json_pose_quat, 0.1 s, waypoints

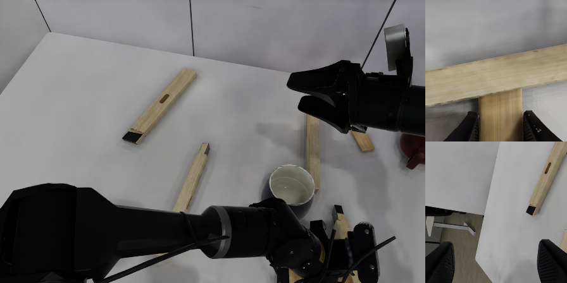R 373 -71 262, 27 90 -33, 22 -39 -89, 56. L 199 -194 28, 5 -55 -83, -99 -12 2, 28. Camera 30 -29 625, 54 14 -83, 25 -97 0
{"right": {"position": [0.373, -0.071, 0.262], "rotation": [0.550, -0.816, -0.018, -0.175], "gripper": 0.056}, "left": {"position": [0.199, -0.194, 0.028], "rotation": [0.201, 0.719, -0.631, 0.210], "gripper": 0.028}}

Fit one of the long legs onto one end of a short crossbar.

{"right": {"position": [0.377, -0.062, 0.257], "rotation": [0.543, -0.822, -0.021, -0.167], "gripper": 0.057}, "left": {"position": [0.199, -0.197, 0.018], "rotation": [0.197, 0.713, -0.637, 0.218], "gripper": 0.000}}
